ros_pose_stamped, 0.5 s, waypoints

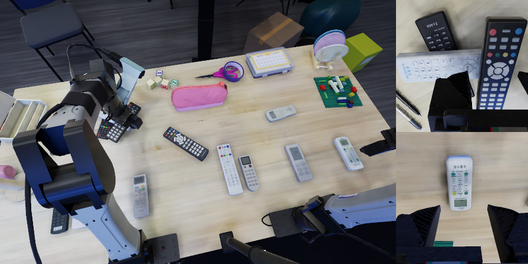R 149 -506 112, 1 8 -100, -1 100 8, 74. L 448 288 45, 18 10 -98, -61 -77 -19, 81. Camera 71 74 661, 40 -8 -91, -19 -98 0
right_pose: {position: {x: 0.1488, y: -0.5064, z: 0.1122}, orientation: {x: -0.007, y: 0.999, z: 0.039, w: 0.003}}
right_gripper: {position: 0.0737}
left_pose: {position: {x: 0.4483, y: 0.2883, z: 0.0446}, orientation: {x: -0.938, y: 0.332, z: -0.067, w: 0.079}}
left_gripper: {position: 0.0810}

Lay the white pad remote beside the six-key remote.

right_pose: {position: {x: 0.1488, y: -0.5063, z: 0.1122}, orientation: {x: -0.007, y: 0.999, z: 0.039, w: 0.003}}
right_gripper: {position: 0.0740}
left_pose: {position: {x: 0.4456, y: 0.2899, z: 0.0409}, orientation: {x: -0.938, y: 0.332, z: -0.056, w: 0.086}}
left_gripper: {position: 0.0814}
